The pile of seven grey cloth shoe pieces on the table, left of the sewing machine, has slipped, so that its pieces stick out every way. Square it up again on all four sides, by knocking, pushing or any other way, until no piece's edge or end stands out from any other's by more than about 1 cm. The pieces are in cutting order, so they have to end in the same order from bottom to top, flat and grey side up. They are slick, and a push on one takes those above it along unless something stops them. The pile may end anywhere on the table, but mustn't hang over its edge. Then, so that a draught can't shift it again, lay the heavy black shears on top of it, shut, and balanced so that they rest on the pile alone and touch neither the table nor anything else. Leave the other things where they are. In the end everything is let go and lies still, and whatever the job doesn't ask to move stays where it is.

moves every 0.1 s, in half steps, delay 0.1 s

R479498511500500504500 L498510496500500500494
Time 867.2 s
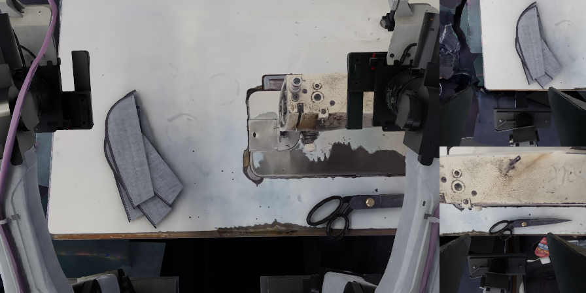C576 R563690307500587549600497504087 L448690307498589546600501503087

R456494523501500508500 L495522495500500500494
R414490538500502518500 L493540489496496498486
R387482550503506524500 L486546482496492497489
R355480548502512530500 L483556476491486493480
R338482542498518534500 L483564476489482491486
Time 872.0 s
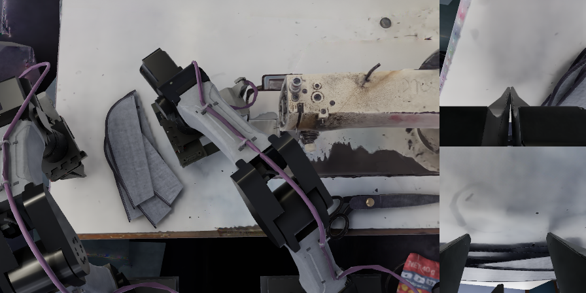C576 R483763314501600499547498412087 L441763298510599504585490551000

R475492513 L523504527
R479486507 L513500521
R482484504 L506496517
R484484504 L504496516
R484484504 L504496514
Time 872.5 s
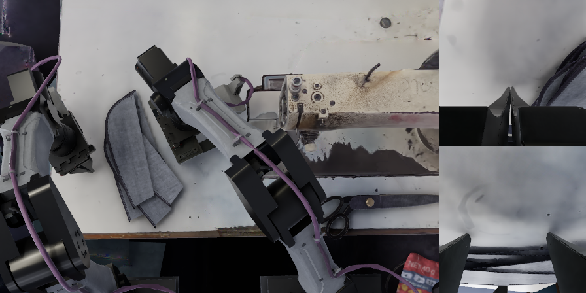C576 R482764315502600499546498411087 L444763300511599502585490552000

R484484504 L504496516
R486486504 L503498512
R492490501 L503500508
R496496500 L502500504
hold
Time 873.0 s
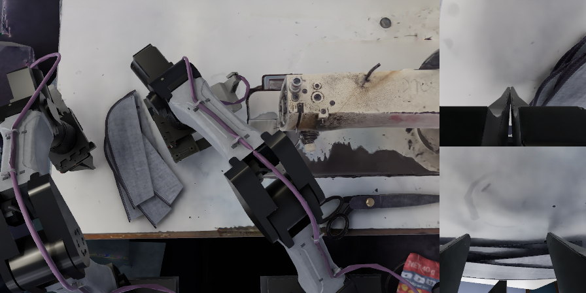C576 R480762316501600500547500412087 L444763301512599503584488553000

hold
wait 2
R494502501 L505504507
R488504501 L510506513
R482508500 L516508514
R480514498 L518510514
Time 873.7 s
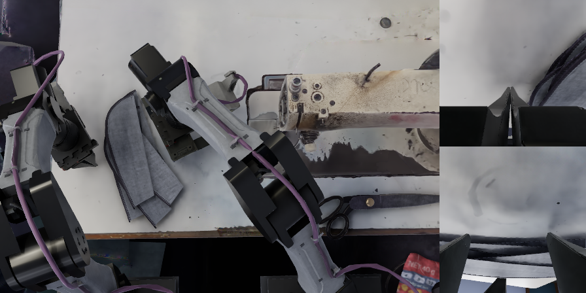C576 R479762316500600501548501412087 L445764303512599504585488552000

R479512496 L520508514
R479508494 L522506516
R479506494 L522502514
R477504493 L522502514
R479506492 L520502512
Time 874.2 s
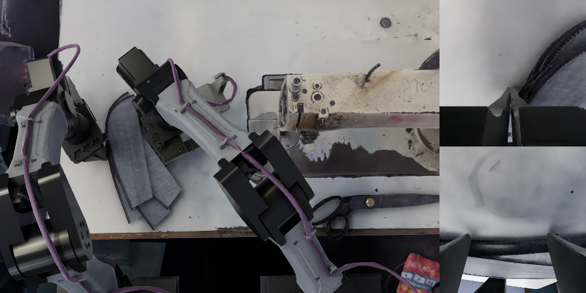C576 R474763315501600501548500412087 L450765306512599504585488551000

R479506492 L517502510
R483504492 L513500509
R485504492 L511500507
R485502490 L511500507
R482502488 L511498505
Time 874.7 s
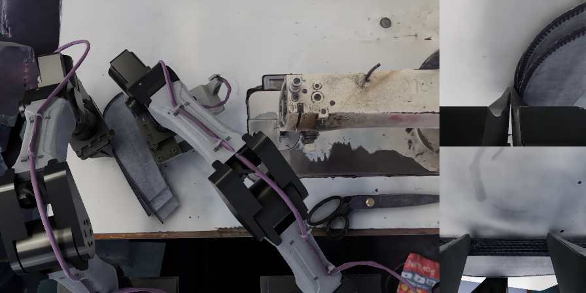C576 R472763315503600502547501412087 L453765308511599504585489552000

R499500494497500504500 L494496497
R514500500495500507500 L476496489
R526490499495500505495 L464488482
R538482497495498505495 L453480477
R542460479499494508479 L459450481498514504500
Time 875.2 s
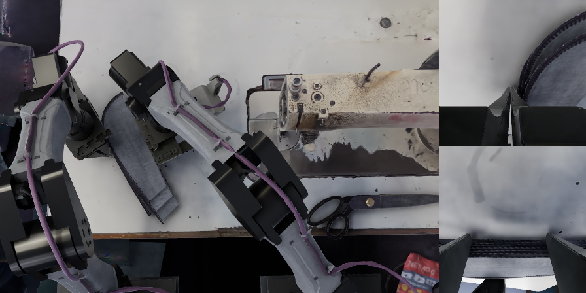C576 R473764315503600501547499412084 L450765307511599504584488553000

R540440461503488512482 L471424489499528508500
R535436423506484513468 L479418525504536514500
R529442402508480517478 L478424553508540517500
R535462375508480515465 L492454582504540518517
R536480361506478515477 L503486596496540519517
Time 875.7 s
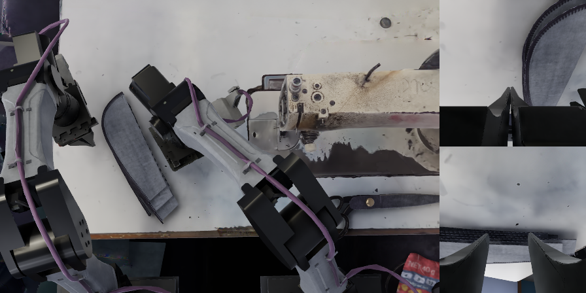C576 R482757304499600504553503415040 L446751312509600504591490540001

R539494356504480514465 L515514607490540517533
R540502362504482514478 L517518613490538519521
R529510376501488512491 L517520611496526515530
R517514389499496508500 L518522603497514510519
R496520418499502506500 L511536561495506509511
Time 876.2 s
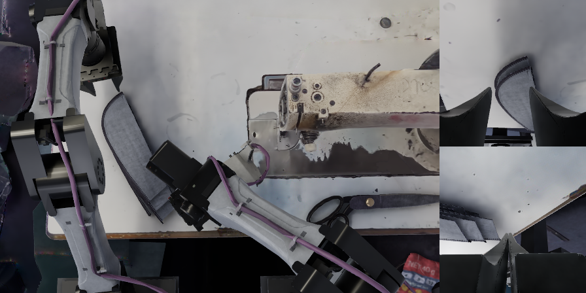C576 R489757276492599508564511424000 L452752338502600501598498519048

R483524442498506504500 L507548527497502506500
R474524469498510504500 L505550489495500507500
R476528483498510502500 L501548476495498507500
R480530498498512498500 L501540458491498505500
R481522510498510498500 L501520462495498505500
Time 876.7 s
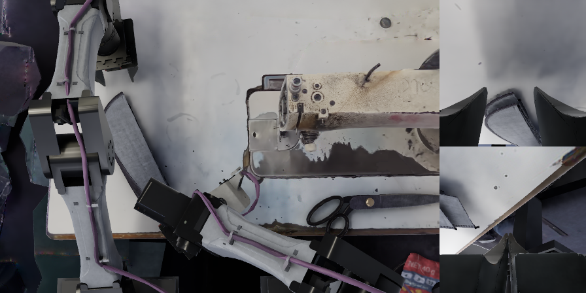C576 R483760266490599507564512424000 L456763343501600499599499516053

R480510520500510500500 L500500470
R475500525502508504500 L499490472
R482498520502508504500 L497490476
R492500515502506504500 L496490480
R495498513502504504500 L496490482
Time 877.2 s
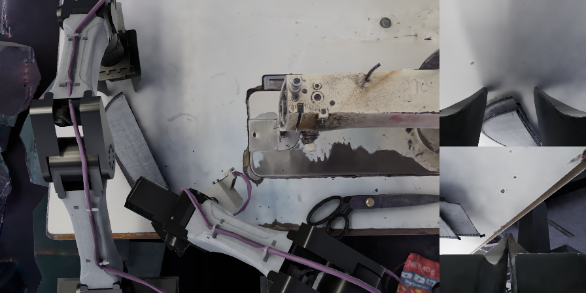C576 R480763268492599506561510422000 L457765340500600498599500516053

R497498510 L496490484
R497500508 L496490484
R497500508 L496490484
R501500508 L497490488
R503500506 L495490495
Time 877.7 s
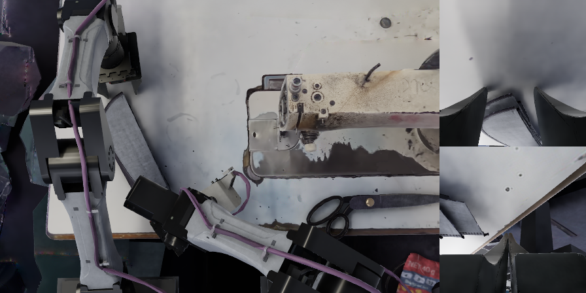C576 R479763268490599507561511422000 L457765338500600497599500517053

R502500504 L496492498
L496492500
L498496502
hold
hold
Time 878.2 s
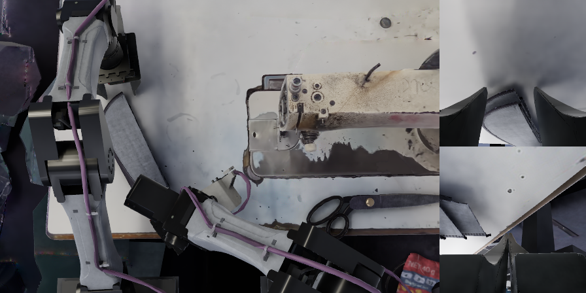C576 R479763269490599507560512421000 L456764338499600498599501517053

hold
R497502504500502500500 L503500494500502500500
R493502511 L505502487500506500500
R488502518500504500500 L507502477
R484504522498506500500 L507502475
R481502524 L509502473
R481500526500506502500 L511504473
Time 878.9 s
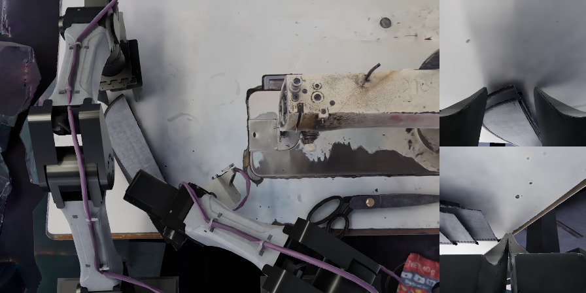C576 R479764272491599507558511419000 L457765334499600498599501516053

R479500525 L513504470
R479500525500504502500 L513504470
R481498524498504502500 L509504471
R483500524498504502500 L507504471
R484498522498504500500 L505504473
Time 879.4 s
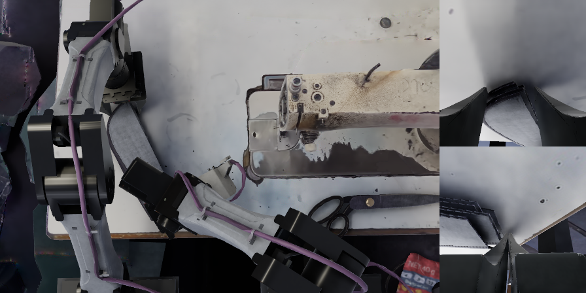C576 R476764276490599508555512417000 L459765328499600498599502514053

R484498518 L505502475
R486498516500502502500 L505502477
R488498516 L507504477
R498498496502498502500 L507506487494500497524
R505498477502494502500 L504508498493500495524
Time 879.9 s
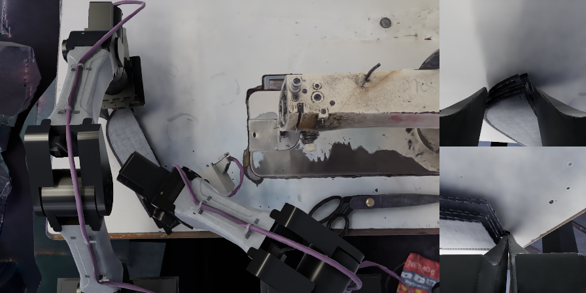C576 R476764278491599507554511417000 L458764326496600501599504514058

R519490459502490500500 L500500514493500495516
R536482445500488498500 L493492529495500495500
R550464462500488498500 L494470533
R561448487500492500500 L495454523496500497500
R552446530500498498514 L478448486495490493500
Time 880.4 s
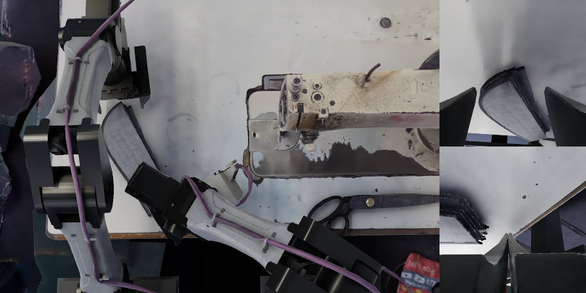C576 R480760273490599507556511418000 L458757329496600501599504514079

R540452564496502497509 L461452464499478488500
R508470588493504495528 L448470422500468484477
R480480601494502497520 L449484395504466483477
R473506594491502493535 L460510384502466482464
R474520590489504493523 L470528387502466480477
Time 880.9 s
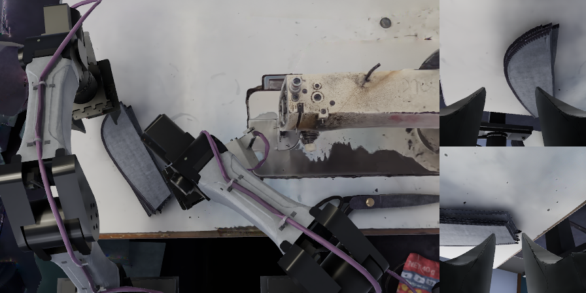C576 R486754290495600506550508414034 L449750315501600500595499530052

R477528579489506493535 L485548405502466480465
R480534571491506493522 L497558424502466480477
R480532555494502497526 L509560457500478484474
R483528544496498498514 L516558478498488486486
R484518532496496500508 L516542502499494490500
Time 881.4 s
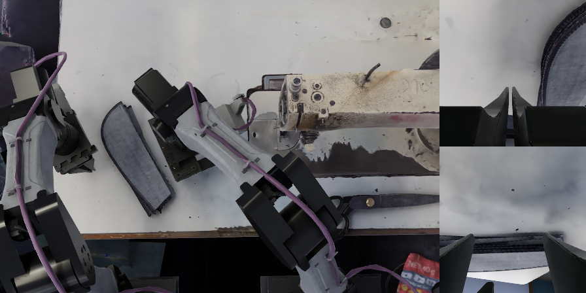C576 R482760307500600502544501410082 L445759299508600504587491548001

R481512526 L513534509497496490500
R478510519 L520528514495498493500
R474510517496496498500 L526526515493498493500
R473508511496496498500 L528520519495498493500
R471508510 L527518523497498492500
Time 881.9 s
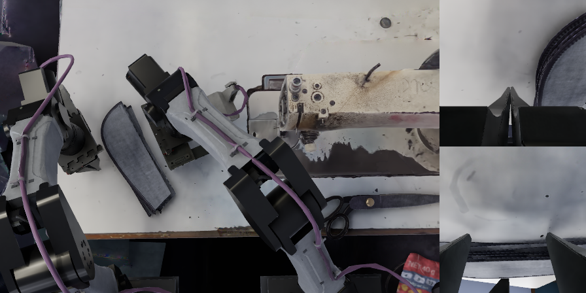C576 R478762313500600502544501410086 L448762300509599504586490549000

R480506500 L517514522497498494500
R488504497 L512510519499498494500
R491504493 L506508515499498494500
R491504493 L506510513499498494500
R493506491 L506510513
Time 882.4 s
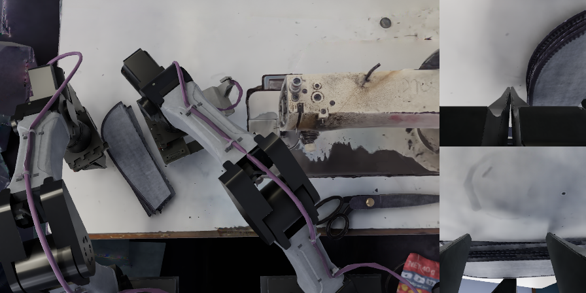C576 R476763316500600502544502410086 L450763301509599504586490550000

R493506491 L506510513
R493504491 L505508509
R493502493 L503504506
R493500495 L500502504
R496500497
